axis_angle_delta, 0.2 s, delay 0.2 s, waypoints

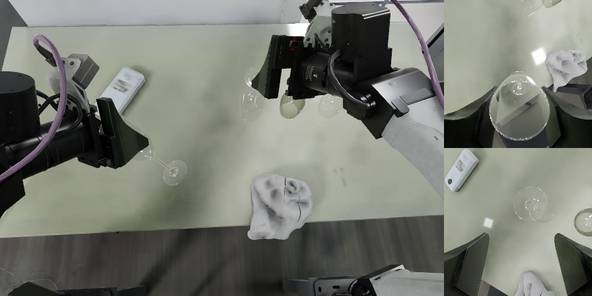R 396 -131 213, 66 46 -59, 28 -88 -38, 82. L 277 131 235, 59 -59 -56, -41 -81 42, 51. Camera 58 -5 718, 37 -3 -93, -4 -100 2

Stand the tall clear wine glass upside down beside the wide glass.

right position: -1.9 2.1 4.5; rotation: 0.97 0.18 -0.18 41.5; gripper: 8.2
left position: 7.2 -3.5 2.2; rotation: -0.93 0.25 0.28 41.1; gripper: 1.1
